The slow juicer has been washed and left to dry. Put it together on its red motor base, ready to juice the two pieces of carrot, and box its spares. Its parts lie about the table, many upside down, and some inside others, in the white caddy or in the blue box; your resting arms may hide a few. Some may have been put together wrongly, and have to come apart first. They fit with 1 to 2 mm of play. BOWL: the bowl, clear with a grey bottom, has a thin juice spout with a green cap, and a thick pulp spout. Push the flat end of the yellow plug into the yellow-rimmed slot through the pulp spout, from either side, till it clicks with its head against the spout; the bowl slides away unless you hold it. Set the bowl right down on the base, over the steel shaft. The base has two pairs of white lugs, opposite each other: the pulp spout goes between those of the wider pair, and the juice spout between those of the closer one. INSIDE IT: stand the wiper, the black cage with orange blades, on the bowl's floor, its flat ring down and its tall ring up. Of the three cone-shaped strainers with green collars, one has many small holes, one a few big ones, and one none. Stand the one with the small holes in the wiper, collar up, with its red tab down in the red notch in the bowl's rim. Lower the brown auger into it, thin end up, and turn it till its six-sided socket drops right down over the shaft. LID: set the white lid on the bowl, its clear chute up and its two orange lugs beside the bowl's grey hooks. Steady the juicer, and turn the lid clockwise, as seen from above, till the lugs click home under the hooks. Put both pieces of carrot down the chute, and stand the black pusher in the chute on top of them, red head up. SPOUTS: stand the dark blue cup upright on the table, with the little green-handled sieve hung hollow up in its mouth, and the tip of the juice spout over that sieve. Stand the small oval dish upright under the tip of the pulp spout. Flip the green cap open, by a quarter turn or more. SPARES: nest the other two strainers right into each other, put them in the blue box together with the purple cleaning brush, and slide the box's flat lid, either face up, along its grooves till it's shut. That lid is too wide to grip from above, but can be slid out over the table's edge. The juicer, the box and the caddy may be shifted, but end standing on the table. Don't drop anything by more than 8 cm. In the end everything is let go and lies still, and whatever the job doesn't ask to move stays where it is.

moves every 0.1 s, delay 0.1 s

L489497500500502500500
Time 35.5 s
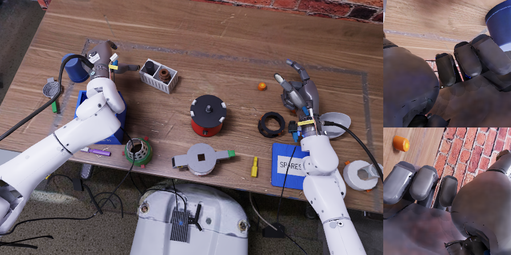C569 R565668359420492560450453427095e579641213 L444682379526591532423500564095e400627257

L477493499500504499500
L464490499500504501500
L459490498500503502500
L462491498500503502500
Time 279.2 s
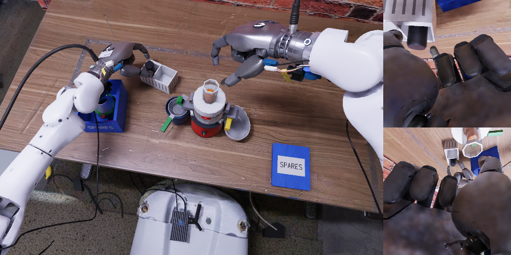C569 R516628334467594491528501404043e596616238 L462685377548587512476501597052e401633249

L502501500500501500460
L501500500500501500460
L501499500500500500476
L501500499500500500477
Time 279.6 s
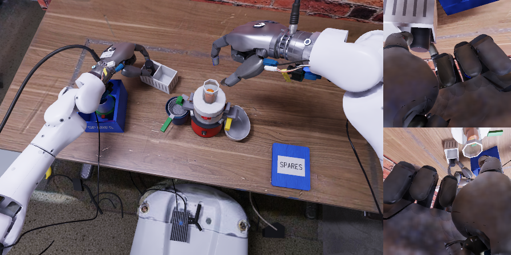C569 R516628334467594491528501404043e596616238 L463686377548587511476501597026e401633249

L501500499500500500477
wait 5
L500486500
L500472500
L499461502
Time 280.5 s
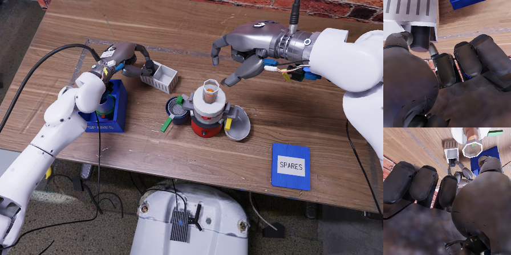C569 R516628334467594491528501404043e596616238 L463683377548587511476501597026e401633249

L498460502
L498472501
L498473501499500498490
L498470499497500497490
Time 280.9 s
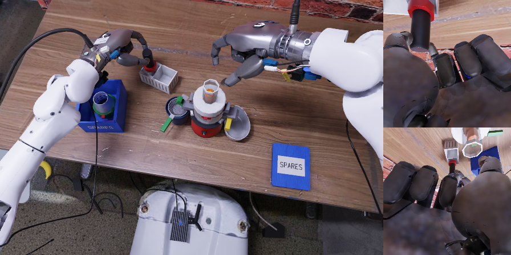C569 R516628334467594491528501404043e596616238 L464670377549587511476502597026e397631249

L499468499492498494490
L501471497487498490490
L502472495486498489490
Re504496500 L502472494486497489490
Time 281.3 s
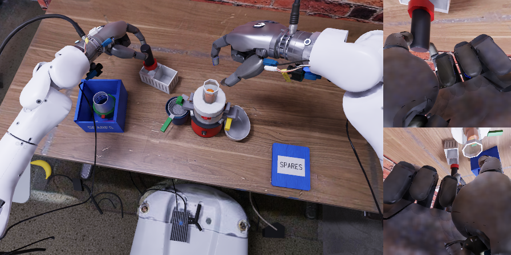C569 R516628334467594491528501404043e596616238 L464661374558582498476520595026e396629251

Re504495500 L504472491485497489490
L505473489485497488490e498491510
L505474488486498488490e497491510
L503477488486498490490
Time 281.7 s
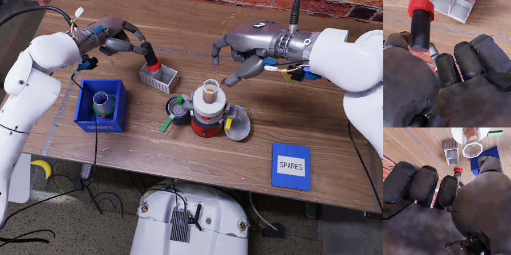C569 R516628334468594491528501404043e597615238 L466652369571568482478545586026e396627254

L503478487485498490490
L505478486485498489490
L506480485485498489490
L506481484484498489490
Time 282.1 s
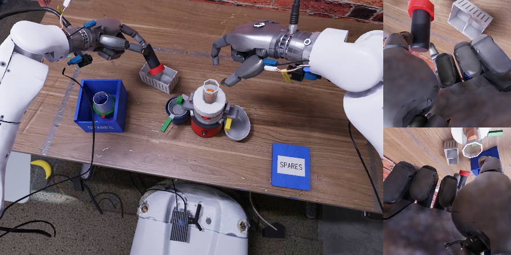C569 R516628334467594491528501404043e597615238 L468645362581551470485567573026e397624257

L506483484484498489490
L506484484485498489490
L506487483485498489490
L506489483484498489490
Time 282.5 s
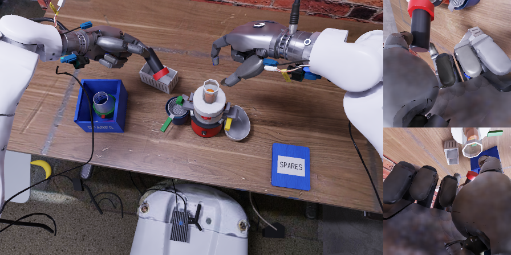C569 R516628334467594491528501404043e597615238 L471640354588529462495584554026e397623259

L506490482484498489490
L506491482484498488490
L506493481484498488490
L506497480484498488490
